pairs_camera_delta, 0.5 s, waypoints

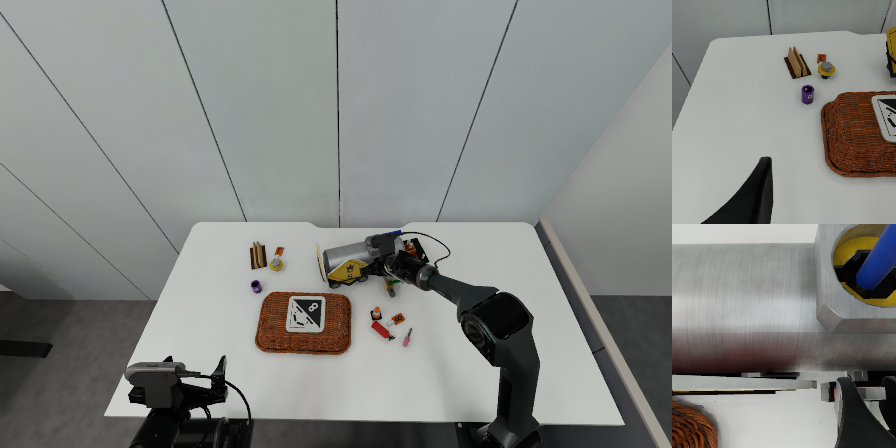R 141 125 962, -12 9 99, 97 -20 14, 18. L -278 276 612, -2 -34 94, 100 1 3, 100. Camera 955, -2 -63 -77

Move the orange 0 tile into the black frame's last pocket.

R: position x=+22 y=-15 z=-59 rotation rx=-3.4 ry=+2.1 rz=-0.8 grip=+6 | L: rotation rx=+0.0 ry=+0.1 rz=+0.0
